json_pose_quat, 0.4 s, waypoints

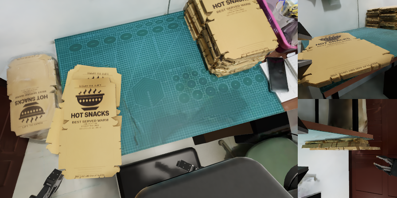R 94 -67 58, 64 77 0, 0 0 100, 56. L 167 352 120, 77 -52 -38, -28 27 -92, 35. Camera 159 39 814, 26 -7 -96, -25 -97 0
{"right": {"position": [0.094, -0.067, 0.058], "rotation": [0.241, 0.243, 0.665, 0.664], "gripper": 0.056}, "left": {"position": [0.167, 0.352, 0.120], "rotation": [0.276, -0.368, 0.746, -0.481], "gripper": 0.035}}

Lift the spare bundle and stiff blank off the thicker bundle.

{"right": {"gripper": 0.054}, "left": {"position": [0.091, 0.278, 0.086], "rotation": [0.423, -0.485, 0.580, -0.499], "gripper": 0.036}}
